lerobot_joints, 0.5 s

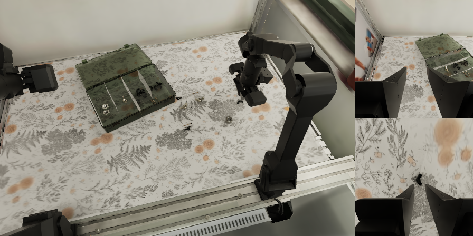R joints -7 109 75 -57 0 80, 339 -349 42, -1 0 -100, -100 -5 1, 19. L joints -1 71 74 -46 0 0, 352 300 282, 74 -1 -67, -2 -100 -1, 35. Camera -119 7 716, 52 -12 -84, -23 -97 0
{"right_j1.pos": -7.4, "right_j2.pos": 109.2, "right_j3.pos": 75.4, "right_j4.pos": -56.6, "right_j5.pos": 0.0, "right_j6.pos": 80.0, "right_grip.pos": 22, "left_j1.pos": -1.3, "left_j2.pos": 70.7, "left_j3.pos": 74.3, "left_j4.pos": -45.5, "left_j5.pos": -0.5, "left_j6.pos": 0.5, "left_grip.pos": 41}

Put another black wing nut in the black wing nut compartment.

{"right_j1.pos": -7.9, "right_j2.pos": 111.7, "right_j3.pos": 72.5, "right_j4.pos": -51.6, "right_j5.pos": 0.1, "right_j6.pos": 79.7, "right_grip.pos": 22, "left_j1.pos": -1.3, "left_j2.pos": 70.7, "left_j3.pos": 74.3, "left_j4.pos": -45.5, "left_j5.pos": -0.5, "left_j6.pos": 0.5, "left_grip.pos": 41}
